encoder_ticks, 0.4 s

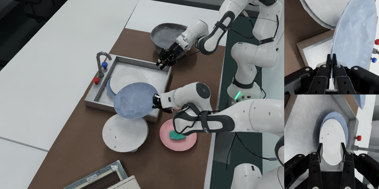R joints 80 -39 -74 -159 -8 189 -118, 510 -239 170, 55 59 -59, 57 26 78, 39. L joints 4 -23 -48 -148 -4 169 -120, 456 73 190, 59 -20 -78, 78 -11 62, 5. Camera 301 799 1192, 19 -60 -77, -96 -29 0
2953,1602,1211,234,1960,4199,704,39,2088,1791,1503,367,1999,3972,682,5

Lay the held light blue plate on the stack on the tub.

3131,1649,1008,337,1909,4216,576,40,2193,1696,1413,295,1996,4008,570,0
